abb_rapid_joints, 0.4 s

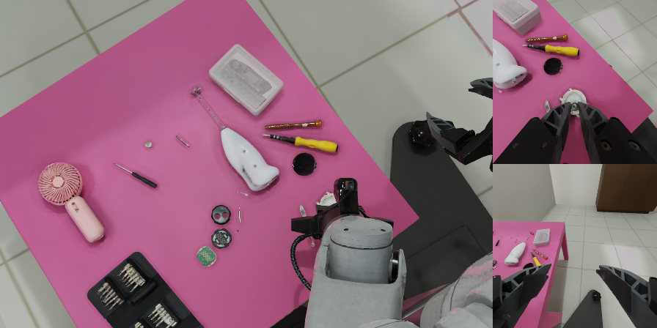R joints -138 -76 86 -108 9 2 -1, 253 -194 170, 80 14 -58, 15 -99 -3, 79. L joints 106 -79 -50 -78 -9 30 14, 221 9 23, 40 -22 -89, -49 -87 -1, 10. Camera 81 246 1133, 24 -13 -96, -48 -88 0
T_ROB_R: MoveAbsJ [-138.0,-75.8,86.0,-107.6,9.4,2.0,-1.2], vmax, fine, tool0;
T_ROB_R: g_MoveTo 78.8;
T_ROB_L: MoveAbsJ [106.1,-79.2,-49.8,-78.4,-9.4,30.1,13.7], vmax, fine, tool0;
T_ROB_L: g_MoveTo 10.0;

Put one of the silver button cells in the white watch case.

T_ROB_L: MoveAbsJ [105.0,-79.7,-49.6,-75.6,-9.3,28.5,13.2], vmax, fine, tool0;
T_ROB_L: g_MoveTo 7.1;
